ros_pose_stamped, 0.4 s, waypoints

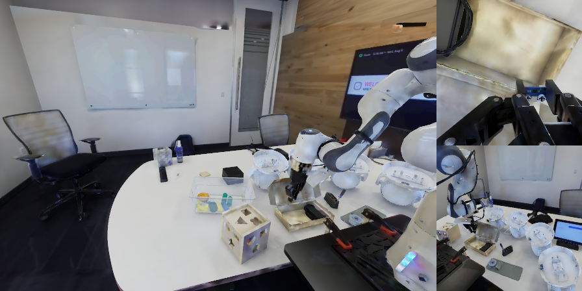R 422 63 129, 6 -1 -100, -31 95 -3, 29. Camera -150 634 655, 89 -29 -35, -29 -96 3
pose: {position: {x: 0.4222, y: 0.0634, z: 0.1290}, orientation: {x: -0.159, y: 0.987, z: -0.010, w: 0.030}}
gripper: {position: 0.0286}

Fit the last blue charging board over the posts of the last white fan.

pose: {position: {x: 0.4381, y: 0.0350, z: 0.2096}, orientation: {x: -0.415, y: 0.907, z: -0.052, w: 0.049}}
gripper: {position: 0.0002}
